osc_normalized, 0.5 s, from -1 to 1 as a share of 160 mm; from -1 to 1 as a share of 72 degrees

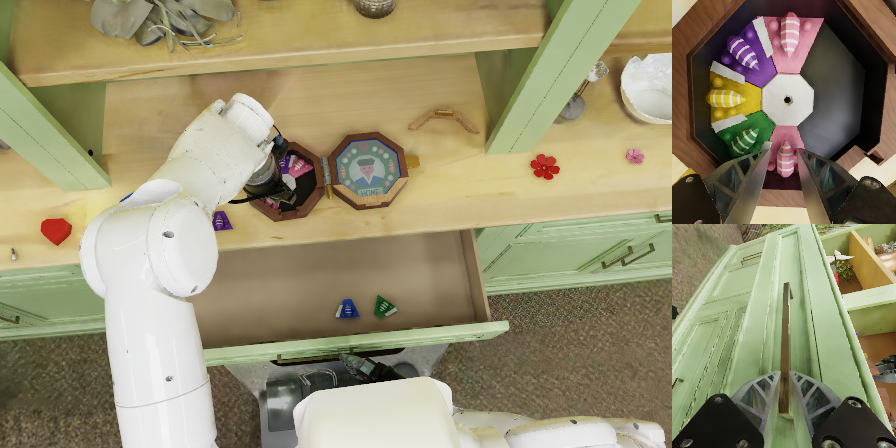R 213 -1 66, 63 75 -19, 29 0 96, 9. L 533 124 222, 7 -6 -100, -65 -76 0, 22. Camera 89 35 1233, 34 -4 -94, -11 -99 0

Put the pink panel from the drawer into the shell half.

[0.000, 0.000, 0.000, 0.000, 0.000, 0.000, 1.00, -0.004, 0.006, 0.210, 0.000, 0.001, 0.004, 0.46]
